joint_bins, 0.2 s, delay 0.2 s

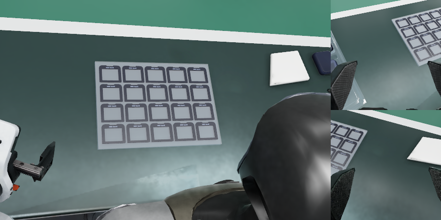R joints -2 -45 -49 -39 -3 81 83, 230 -278 175, 74 32 -59, 37 -93 -4, 82. L joints 21 40 73 -46 -20 72 -81, 166 277 176, 75 -33 -57, -38 -93 5, 82. Camera -4 201 706, 36 -26 -90, -10 -97 24

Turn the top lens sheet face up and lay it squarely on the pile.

137 144 127 120 127 99 126 170 121 129 114 125 129 136 138 94
